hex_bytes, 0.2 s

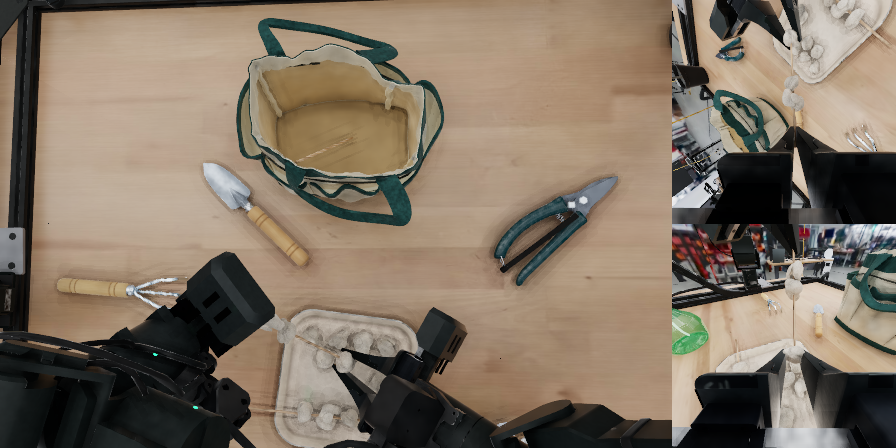R -38 638 -67, -79 41 45, 50 -1 87, 14. L -140 551 -7, 37 85 38, -71 52 -48, 1. Camera 706, -8 99 12, 100 8 0

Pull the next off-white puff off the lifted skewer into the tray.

7B37FF7CF800800800E727F48078027F87FA7FDFFF
